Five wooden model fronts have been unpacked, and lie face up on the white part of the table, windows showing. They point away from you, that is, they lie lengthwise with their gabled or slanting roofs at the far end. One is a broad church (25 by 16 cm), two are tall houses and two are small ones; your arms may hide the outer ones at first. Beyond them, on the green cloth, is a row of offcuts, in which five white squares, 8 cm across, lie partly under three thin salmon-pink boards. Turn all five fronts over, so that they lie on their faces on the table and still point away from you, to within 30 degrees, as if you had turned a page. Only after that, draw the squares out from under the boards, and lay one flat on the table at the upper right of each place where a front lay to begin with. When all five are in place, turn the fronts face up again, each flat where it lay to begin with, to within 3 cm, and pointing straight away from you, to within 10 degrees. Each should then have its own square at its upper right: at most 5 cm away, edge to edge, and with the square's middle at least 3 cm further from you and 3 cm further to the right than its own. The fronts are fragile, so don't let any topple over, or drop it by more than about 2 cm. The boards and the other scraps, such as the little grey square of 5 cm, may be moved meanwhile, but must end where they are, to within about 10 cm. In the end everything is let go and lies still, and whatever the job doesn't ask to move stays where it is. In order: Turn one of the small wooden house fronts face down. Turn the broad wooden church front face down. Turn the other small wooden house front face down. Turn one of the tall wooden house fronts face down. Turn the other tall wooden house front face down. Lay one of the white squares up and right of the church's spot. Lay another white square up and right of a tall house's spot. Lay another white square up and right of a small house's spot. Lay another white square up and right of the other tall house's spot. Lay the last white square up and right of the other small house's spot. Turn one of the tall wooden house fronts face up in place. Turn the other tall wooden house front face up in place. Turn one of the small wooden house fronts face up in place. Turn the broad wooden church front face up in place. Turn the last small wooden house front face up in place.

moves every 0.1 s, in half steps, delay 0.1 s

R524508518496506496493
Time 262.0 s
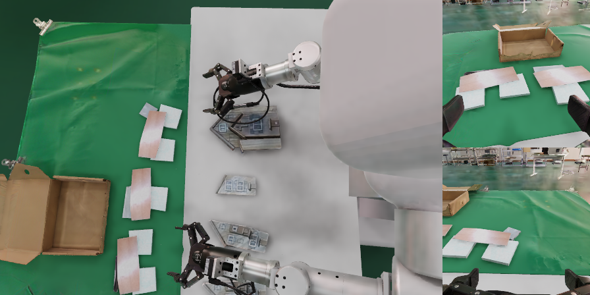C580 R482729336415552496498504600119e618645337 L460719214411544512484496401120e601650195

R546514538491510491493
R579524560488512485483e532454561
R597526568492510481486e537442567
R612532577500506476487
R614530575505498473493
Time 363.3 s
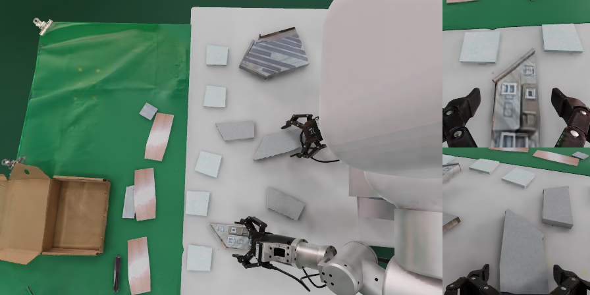C580 R559746297438577483474501597088e639621342 L512738218436576506491500400094e615631181

R494500505500500502478
R494500505500500502485
R496500502500500500485
R498500502500500500485
hold
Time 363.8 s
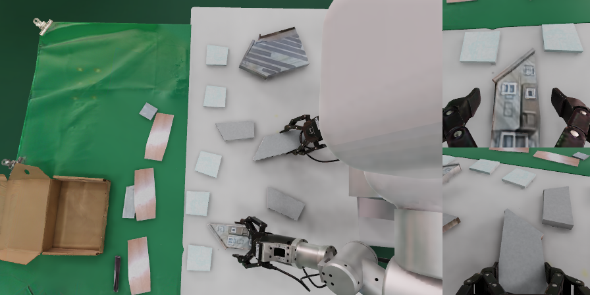C580 R558746298438576483474501596071e639621342 L512738218436576506491500400094e615631181

hold
hold
hold
R493474493496502500490
R488448485492504499490
R468440463474510497490 L499494510512498503500
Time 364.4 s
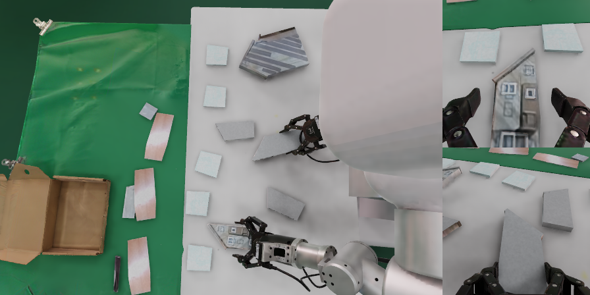C580 R557743297438576482474502597071e639620342 L512738218436576506491500400094e615631180

R450442445457518494490 L498490520522494504500
R439450438453518491490 L498484522532490503505
R437460436451516489490 L497478532542486502505
R436462444449516489490e469532531 L501476532548486501506
R443466450450514487490e458538544 L503474534550486501500
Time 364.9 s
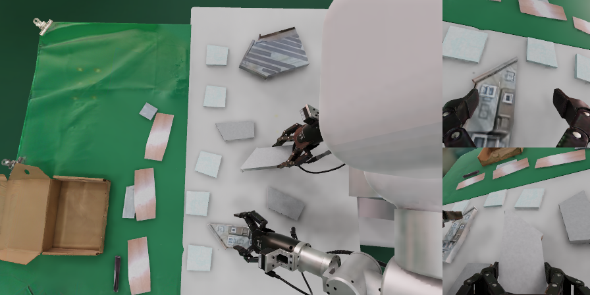C580 R547731281441571461492543590071e639620344 L511733227433571523499530405098e618628180

R449462449450510487490 L507474527550488497505
R453460449450510485490 L509474527552488495500
R450458461450512483490 L511470525552490495505
R454454462450512483490 L515468525552492493500
R457448468450512485490 L514464523551494491500
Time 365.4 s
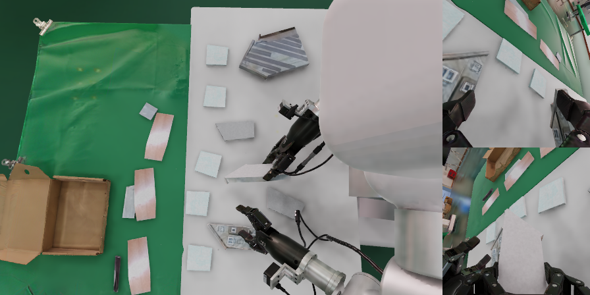C580 R535721268446555437512580559071e630628350 L514724237431555548510572431104e618625178

R459444470450512483490 L515462525551494489500
R462446478454512485490 L517458526551496487500
R466446481457512488490 L519454526553498487500
R470454483461512490490 L519452524551500487500
R472462483467510493490 L521452524551500483500e488520505
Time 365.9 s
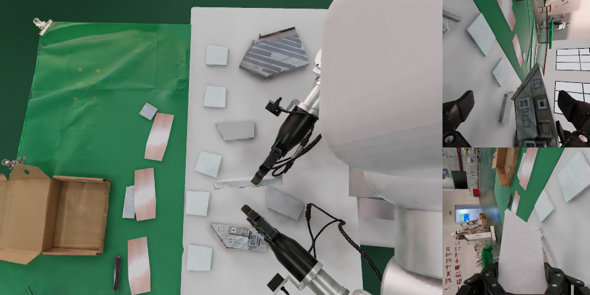C580 R527707260444532423529594518071e625635348 L518712244434534567523594475106e613626173

R472478479479508496490 L507460533543502486500e492528517
R471494473490504497490 L490466537535500488500
R484496480 L473486547519500494500
R493496491 L463504550506500499500
R498498498 L464504542
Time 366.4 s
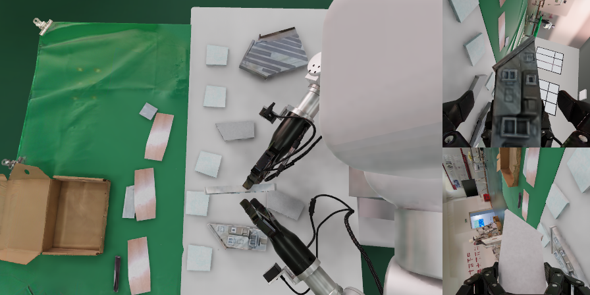C580 R521704256442524422533594504071e622640344 L517705254437520575533594503106e609632175

R498496498 L473500531e496524524
R500496498 L487500515e502514520
R500496498 L488498501
R500496498 L496500498500500500460
L498500500500500500460
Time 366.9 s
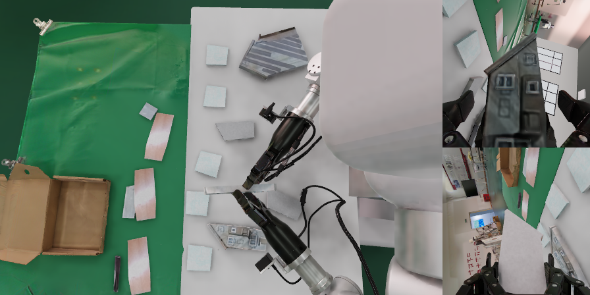C580 R521704256442523422533594504071e622640344 L513706259437519576533594503103e608636178

L498500500500500500460
L498498500500500500476
L498498500500500500485
L498498500500500500485
L498500500500500500485
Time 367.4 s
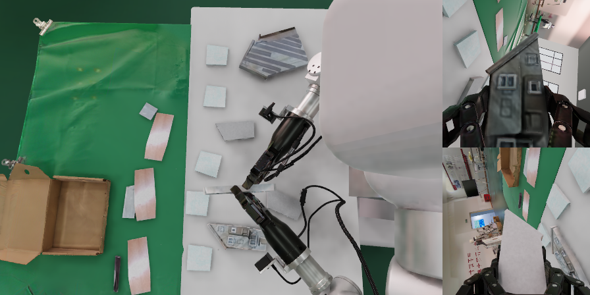C580 R521703256442523422533594504071e622640344 L513706259438519576533594503072e608636178

L498500498
L500500498
L498498500
L498500500
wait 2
R500500498500500500535
R500500498500500500535
R498502502500500500528
R496502504500502500510
R496504504
